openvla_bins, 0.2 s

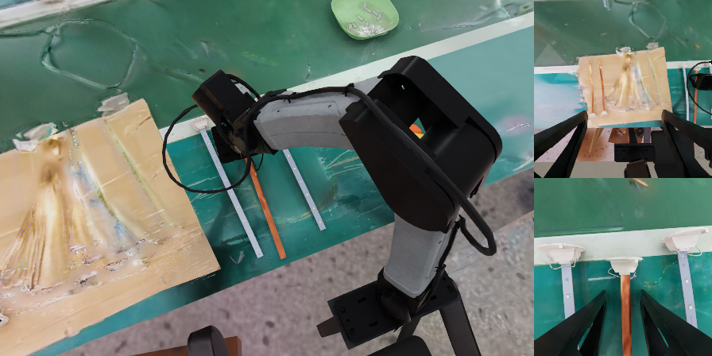R -53 -73 773, -16 -4 99, 95 -29 14, 45. L -349 8 400, -21 -3 98, 93 -31 19, 98. Camera 695, 3 -41 -91

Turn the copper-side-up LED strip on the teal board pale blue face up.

128 128 129 128 128 128 114 128 128 128 128 128 128 255
